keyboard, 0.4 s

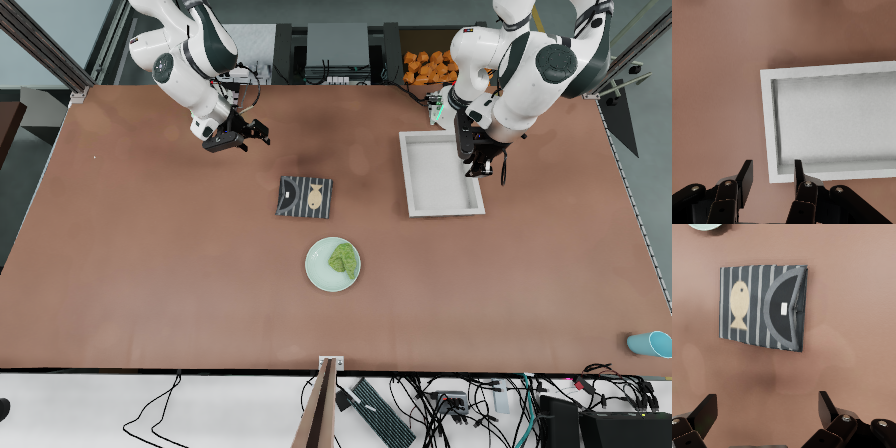R -265 826 562, 38 92 2, -92 38 -2, 88. L 377 726 421, 0 100 0, 4 0 100, 40. Camera 1055, -1 95 33, 100 1 0

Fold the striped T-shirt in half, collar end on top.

R> x1 L> x1
